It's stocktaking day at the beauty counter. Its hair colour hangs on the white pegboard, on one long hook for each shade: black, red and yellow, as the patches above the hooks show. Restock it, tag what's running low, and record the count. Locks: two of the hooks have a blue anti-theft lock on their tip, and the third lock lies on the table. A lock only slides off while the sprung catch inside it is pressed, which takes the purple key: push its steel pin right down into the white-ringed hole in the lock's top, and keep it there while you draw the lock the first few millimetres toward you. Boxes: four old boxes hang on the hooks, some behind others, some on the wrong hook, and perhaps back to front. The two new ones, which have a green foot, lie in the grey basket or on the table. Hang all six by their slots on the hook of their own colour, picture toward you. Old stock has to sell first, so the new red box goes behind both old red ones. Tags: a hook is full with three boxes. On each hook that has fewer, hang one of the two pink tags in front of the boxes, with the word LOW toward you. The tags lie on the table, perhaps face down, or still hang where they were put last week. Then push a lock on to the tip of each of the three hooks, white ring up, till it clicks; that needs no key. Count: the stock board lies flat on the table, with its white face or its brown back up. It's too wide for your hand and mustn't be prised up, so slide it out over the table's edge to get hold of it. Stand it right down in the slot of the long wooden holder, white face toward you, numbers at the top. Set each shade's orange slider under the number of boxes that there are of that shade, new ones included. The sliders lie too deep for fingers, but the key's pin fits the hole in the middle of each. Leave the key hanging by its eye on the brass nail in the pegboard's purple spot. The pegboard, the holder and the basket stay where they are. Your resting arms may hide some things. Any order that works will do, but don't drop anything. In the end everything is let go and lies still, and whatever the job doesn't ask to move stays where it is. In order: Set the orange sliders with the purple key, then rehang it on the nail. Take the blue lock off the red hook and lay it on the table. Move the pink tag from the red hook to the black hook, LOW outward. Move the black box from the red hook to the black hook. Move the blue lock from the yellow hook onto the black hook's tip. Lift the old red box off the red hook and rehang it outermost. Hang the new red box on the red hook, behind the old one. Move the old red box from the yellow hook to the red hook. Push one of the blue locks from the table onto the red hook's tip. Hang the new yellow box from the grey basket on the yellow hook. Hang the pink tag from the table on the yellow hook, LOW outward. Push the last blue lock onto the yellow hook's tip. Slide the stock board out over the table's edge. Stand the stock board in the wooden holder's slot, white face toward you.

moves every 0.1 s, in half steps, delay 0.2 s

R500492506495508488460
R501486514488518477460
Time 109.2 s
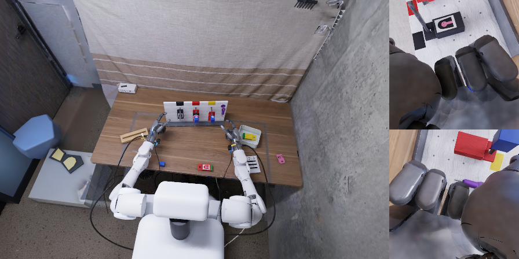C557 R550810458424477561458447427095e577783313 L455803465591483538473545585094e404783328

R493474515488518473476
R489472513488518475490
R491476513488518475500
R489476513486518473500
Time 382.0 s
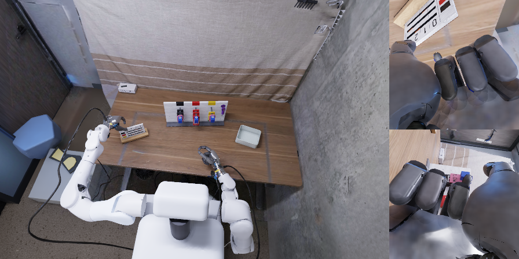C557 R506806406412463529495446416025e557790274 L384797446522597511461498592036e366747313

done
